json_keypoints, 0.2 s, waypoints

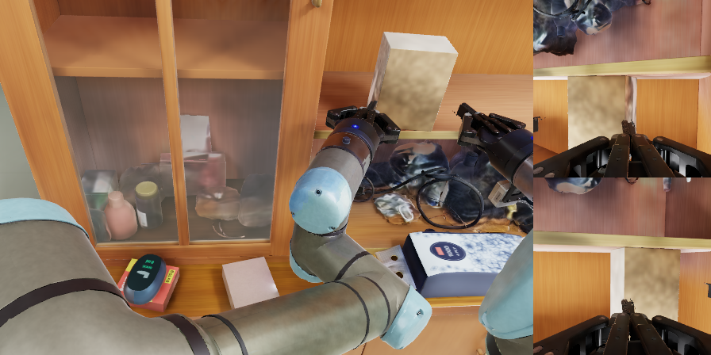R 654 -429 452, 98 20 0, -20 98 0, 0. L 680 -266 441, 88 -47 -2, 47 88 0, 1. Camera 4 1 816, 78 -10 -62, -8 -100 6
{"right": {"points": [536.5, -453.3, 451.0, 656.1, -438.8, 451.5, 652.0, -419.3, 451.5]}, "left": {"points": [574.8, -209.5, 444.0, 685.2, -257.3, 441.2, 675.5, -275.5, 441.2]}}

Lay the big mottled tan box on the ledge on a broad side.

{"right": {"points": [536.7, -453.3, 450.6, 656.2, -439.0, 451.1, 652.2, -419.4, 451.1]}, "left": {"points": [575.7, -215.7, 447.2, 686.1, -264.0, 446.9, 676.3, -282.0, 446.9]}}
